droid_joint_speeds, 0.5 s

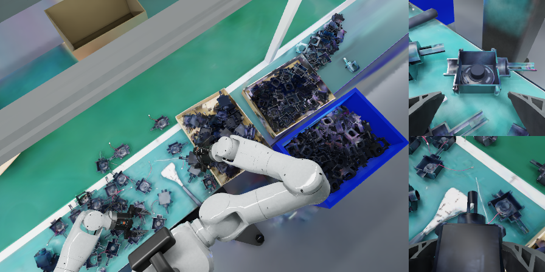R joints -58 35 23 -137 72 8 22, 256 -275 167, 39 46 -79, 71 -70 -6, 60. L joints 43 -31 -7 -104 -19 -15 -71, 172 82 40, -56 -56 -61, -71 70 0, 67. Camera 61 -172 1260, 22 -18 -96, -62 -78 0

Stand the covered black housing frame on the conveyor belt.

[-0.11, -0.30, 0.29, -0.05, -0.44, 0.08, 0.28, 0.77, 0.04, -0.04, 0.03, 0.01, 0.06, 0.00, 0.07, 0.14]
